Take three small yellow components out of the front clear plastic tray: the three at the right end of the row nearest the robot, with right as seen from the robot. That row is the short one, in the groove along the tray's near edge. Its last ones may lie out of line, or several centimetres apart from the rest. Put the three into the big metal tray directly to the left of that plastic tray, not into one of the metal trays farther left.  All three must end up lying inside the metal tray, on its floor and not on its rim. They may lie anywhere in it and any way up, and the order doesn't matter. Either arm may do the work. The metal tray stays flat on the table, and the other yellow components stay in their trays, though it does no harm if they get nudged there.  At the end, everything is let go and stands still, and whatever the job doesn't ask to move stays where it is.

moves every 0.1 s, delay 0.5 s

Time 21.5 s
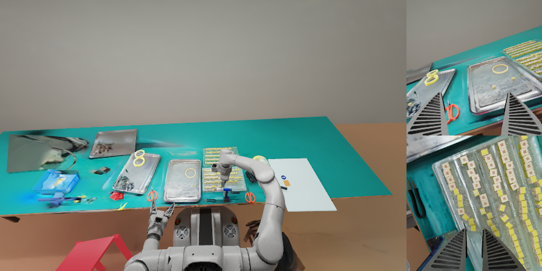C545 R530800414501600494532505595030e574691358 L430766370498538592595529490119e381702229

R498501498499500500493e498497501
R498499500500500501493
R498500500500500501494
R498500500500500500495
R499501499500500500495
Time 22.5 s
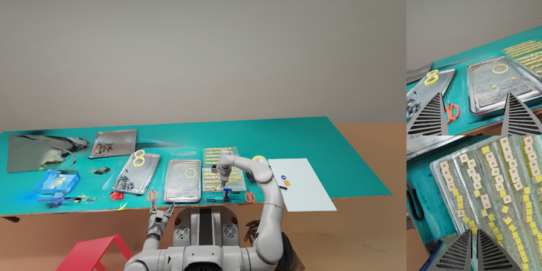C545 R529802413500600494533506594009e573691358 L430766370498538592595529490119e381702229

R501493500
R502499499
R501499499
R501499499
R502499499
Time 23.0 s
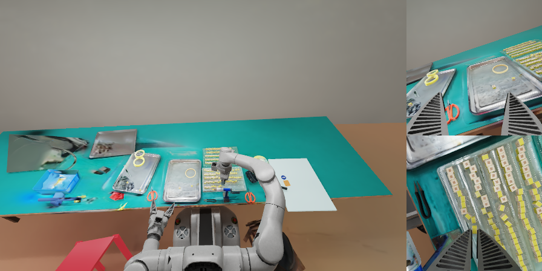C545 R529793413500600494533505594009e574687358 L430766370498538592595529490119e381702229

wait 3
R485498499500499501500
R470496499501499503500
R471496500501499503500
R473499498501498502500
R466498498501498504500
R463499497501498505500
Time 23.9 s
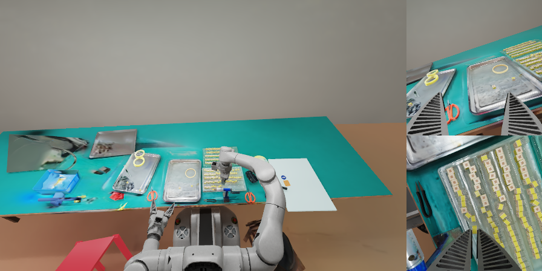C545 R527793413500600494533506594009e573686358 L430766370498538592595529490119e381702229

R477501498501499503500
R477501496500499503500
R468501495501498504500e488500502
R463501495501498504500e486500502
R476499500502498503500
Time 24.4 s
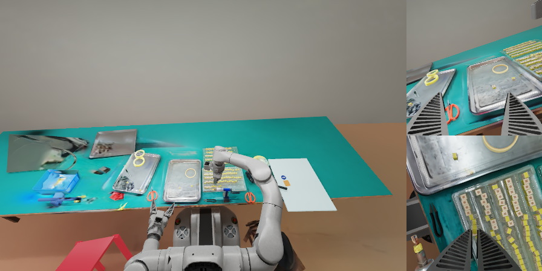C545 R510790412493600496530506595009e567687360 L430766370498538592595529490119e381702229

R474501499502498504500
R467505494501498505500
R461506492501498505500
R474505495501498504500
R477510494501498504500
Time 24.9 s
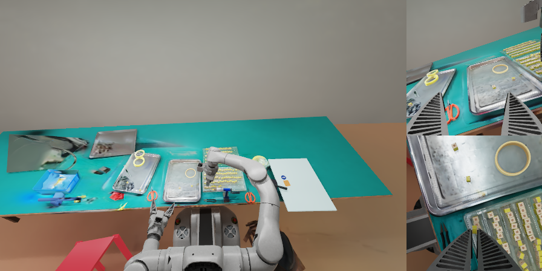C545 R497790410487599497528507596009e562689360 L430766370498538592595529490119e381702229

R473512494501498505500e496507500
R473513492501498505500e496507500
R478509497502498504500
R484506496501498503500
R488508496
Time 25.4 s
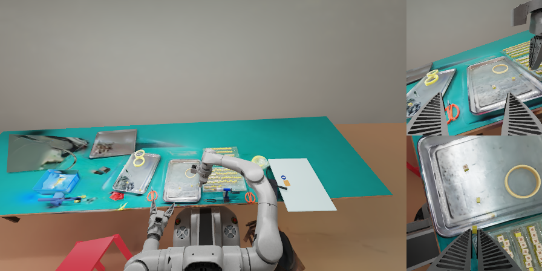C545 R484792407480598499525506597009e559692361 L430766370498538592595529490119e381702229

R490509497
R491509498
R492508499
R493507499
R494506499
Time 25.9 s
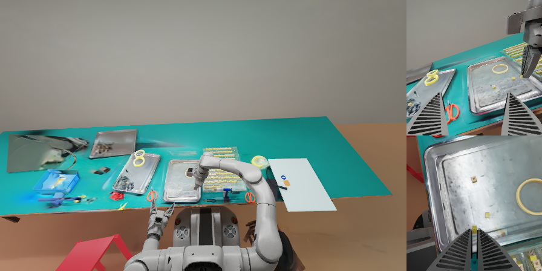C545 R475796404476597499522506597009e557695360 L430766370498538592595529490119e381702229

R494505500
R493505500
R494503500
R496502500e499496500
R497502501e500495501
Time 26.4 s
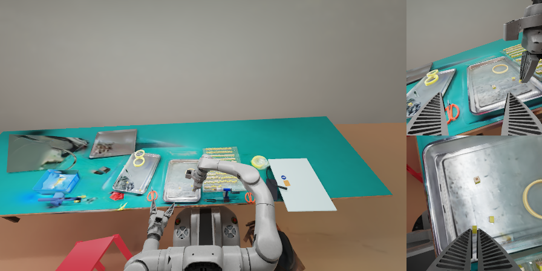C545 R473800403475597499522507597009e556697360 L430766370498538592595529490119e381702229

R498500504501500501523
R498500503501500501523
R498500502500500501513
R498500501
R499500502
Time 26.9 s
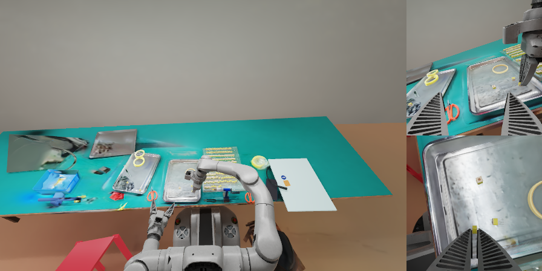C545 R472802402475597498522507597009e555698360 L430766370498538592595529490119e381702229

hold
hold
hold
hold
R507488503
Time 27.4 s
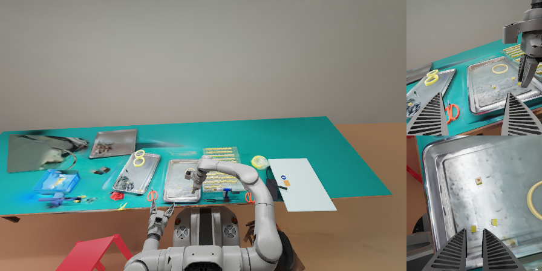C545 R472802403474597498522508597030e555697360 L430766370498538592595529490119e381702229

R514476507500500499500
R525477511500499496500
R533483511500498494500
R532486511500498495500
R532489510500498495500
R533493509500498496500
R532495509500499496500
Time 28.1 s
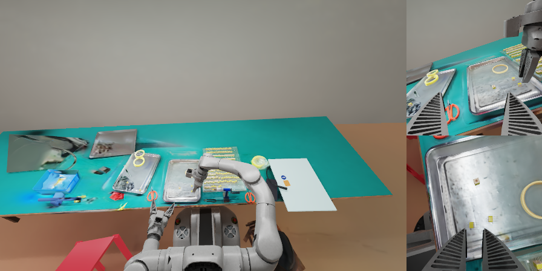C545 R477796405476597497520508598030e558693361 L430766370498538592595529490119e381702229

R532497508500499496500
R533498508500498496500
R532499507500498497500e513500498
R531500506500498497500e514502497
R531504502499499496500
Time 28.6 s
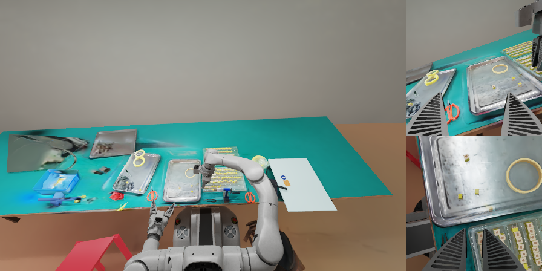C545 R494793409485599496518507598030e562686360 L430766370498538592595529490119e381702229

R529505501499499496500
R518501502
R514500502500499498500
R515501501499498498500
R513501501499498498500
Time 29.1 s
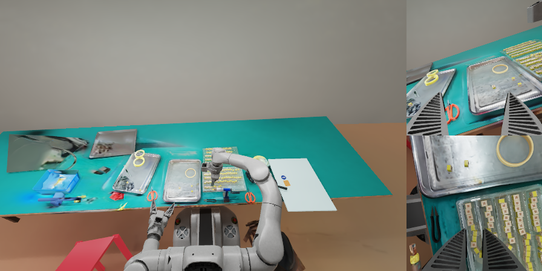C545 R512794413493600495515506599030e568685359 L430766370498538592595529490119e381702229

R510500502
R508500501501500499500
R507500501500500499500
R507500501500500498500
R506500501
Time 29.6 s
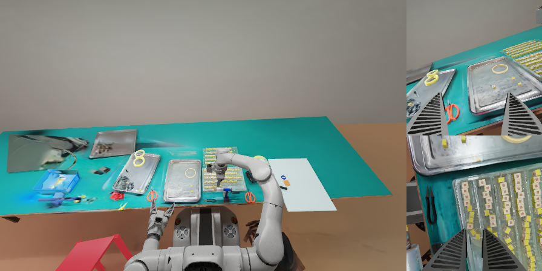C545 R521795413497600494513507599030e571684359 L430766370498538592595529490119e381702229

R505500500
R506500501500499499500
R505499502
R501498501
hold
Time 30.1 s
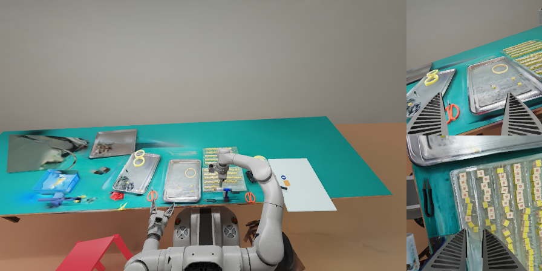C545 R524796413499600494513506599030e572684358 L430766370498538592595529490119e381702229

hold
hold
R499505500500502500500
R498511500500505500500
R498514499500504500500
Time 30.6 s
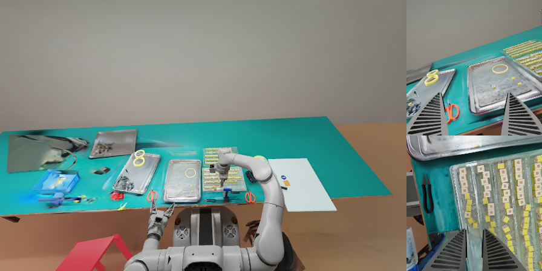C545 R526796414500600494512506599030e572684358 L430766370498538592595529490119e381702229

R499514498
R499510497500501500495
R498507498500500500495
R499504498499500500493
R499502499499500500493
R499502499500500500493
R499502498500500500493
